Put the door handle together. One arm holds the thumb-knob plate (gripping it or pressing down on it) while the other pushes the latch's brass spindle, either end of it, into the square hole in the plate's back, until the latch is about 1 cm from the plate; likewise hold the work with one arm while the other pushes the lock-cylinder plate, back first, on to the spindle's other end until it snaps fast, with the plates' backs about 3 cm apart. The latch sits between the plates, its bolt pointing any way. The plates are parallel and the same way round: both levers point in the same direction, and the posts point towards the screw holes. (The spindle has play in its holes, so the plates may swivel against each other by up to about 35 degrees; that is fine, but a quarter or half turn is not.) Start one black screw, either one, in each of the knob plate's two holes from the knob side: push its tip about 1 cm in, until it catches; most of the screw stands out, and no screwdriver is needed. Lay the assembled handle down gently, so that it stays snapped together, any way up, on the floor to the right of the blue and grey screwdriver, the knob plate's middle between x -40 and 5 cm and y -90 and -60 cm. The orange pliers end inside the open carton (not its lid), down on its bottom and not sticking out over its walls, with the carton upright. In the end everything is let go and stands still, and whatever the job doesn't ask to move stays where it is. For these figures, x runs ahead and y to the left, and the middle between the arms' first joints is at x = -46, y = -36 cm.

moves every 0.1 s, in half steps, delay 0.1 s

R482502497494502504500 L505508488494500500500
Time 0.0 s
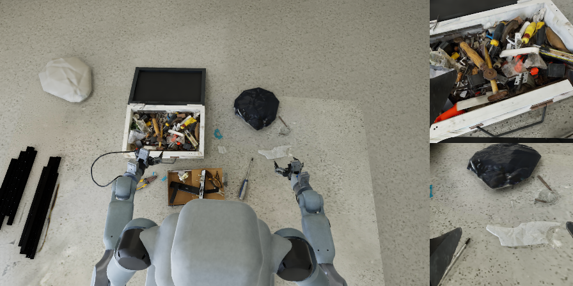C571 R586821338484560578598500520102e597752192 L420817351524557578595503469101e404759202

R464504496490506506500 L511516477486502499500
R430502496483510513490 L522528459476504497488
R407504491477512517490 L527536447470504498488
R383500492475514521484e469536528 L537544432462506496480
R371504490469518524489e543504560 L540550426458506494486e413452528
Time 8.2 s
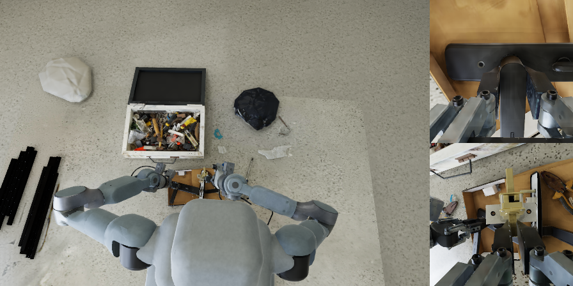C571 R484828312456586525588547494007e601759257 L448867306537593501590465474022e371731266

R496496500
R496496498
R496496498
R496494500
R496494500
R496494500
R496494500
R496494500
R496498500
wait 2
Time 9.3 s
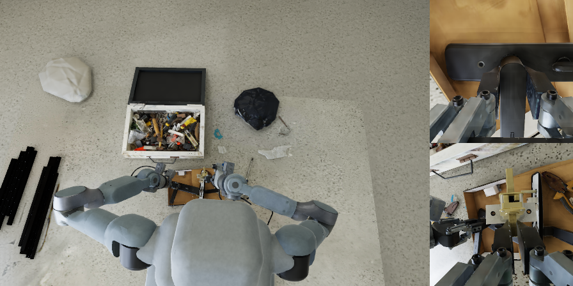C571 R484827312455586525588547495007e601759257 L448867306537593501590465474022e371731266

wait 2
R502498502506496498493 L502498502
R502494504512492495493 L504498504500500496490
R502492502518482493493 L506496508498500492490
R506488506526476491493 L505494514498500490490
R510486507531472488493 L505482518500498492490
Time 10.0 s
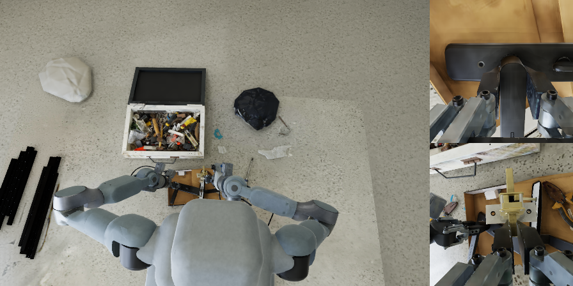C571 R485825314457584532590542511007e603757258 L449866306541591498588460475022e370729267

R508484506533468488493 L507470520500498492490
R508484506535468488493 L511448517500498494490e486466507
R510484507535468486493 L509434518e482456503
R508486504533466486493 L510432509501494490490
R508484508535468486493 L514436501499490480490
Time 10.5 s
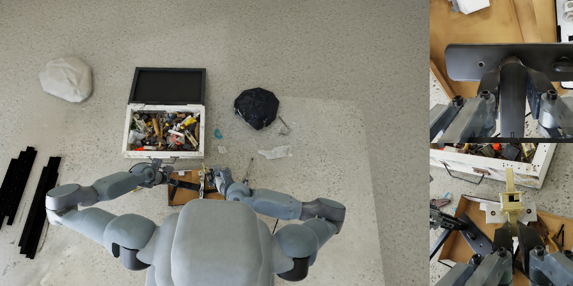C571 R486821317454576546585522548007e609751260 L450854308546589498586455478022e367723266

R512486507535468486493 L510446499499480472490
R510486505533466486493 L512452499498474466490
R512488509533468486493 L508458492496472464490
R510486509535468488493 L506460494496472464490
R512488509535468486493 L504460494496472464490
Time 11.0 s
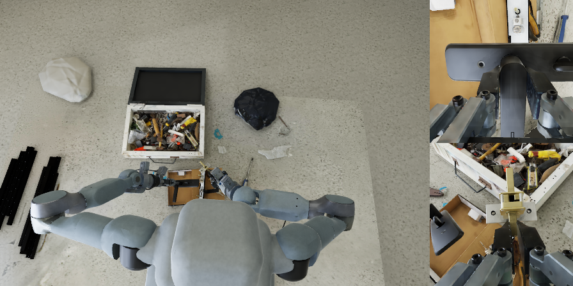C571 R488816320447564555567492574007e615743263 L453840306570570509571429497022e363716259

R517490511535470484493 L504460492496470462490
R513488511535470486493 L501462488494470462490
R515490511535468486493 L501464486494472464490
R517490511535468486493e520470497 L503464488494472464490
R517490513535470486493e518474495 L503462488494472462490
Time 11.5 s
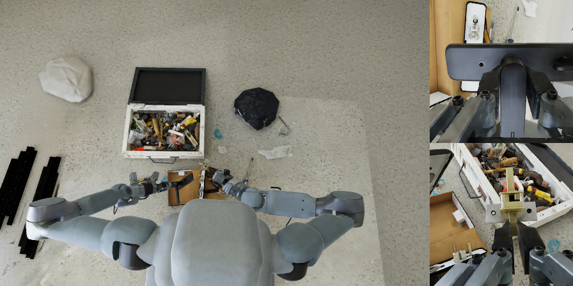C571 R490812323437552558540458581007e619735266 L455828305586543528539410516022e362715255

R512492509533470486493 L505464486494472462490
R508492510535470486493 L507464486494472464490
R504496506535470486493 L507464486494472464490
R500498500535470486493 L509462486496472462490
R496500496535468486493 L509462486496472462490
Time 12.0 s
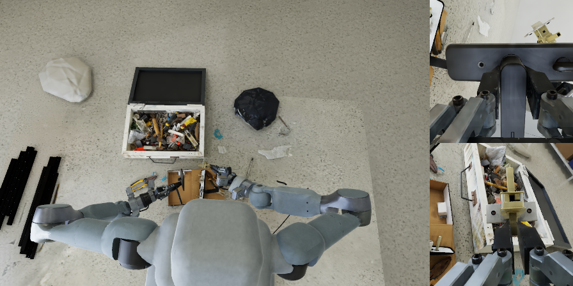C571 R490809324426541554511429569007e621730268 L456817302586513549500403526022e363721251

R492502494535468486493 L511464485494472462490
R486504493535470486493 L526474501497480474490e513538473
R481504489535470486493e493502514 L543484512497490484490e513532479
R481504487529472489493e493504510 L546484530502494492490
R486504491526478491493 L546490530
